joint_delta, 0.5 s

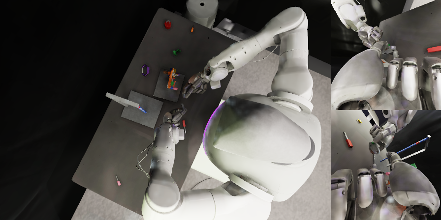R joints 56 -74 -1 120 -1 -12 -16, 315 -92 130, 4 99 -12, -14 13 98, 49, tips -58 -57 202, -55 -115 202, -29 -70 100, -9 -76 95, 8 -85 85. L joints 115 -24 -60 108 17 -1 -5, 297 -18 118, -53 -77 -34, 38 15 -91, 27, tips -46 79 194, -45 115 194, -23 78 97, -4 79 90, 17 85 83. Camera 347 107 1089, 4 -9 -100, -90 -44 0

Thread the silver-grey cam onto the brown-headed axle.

R500514499502495481500502i500500500 L500500500500500500500473i500500500m500500500
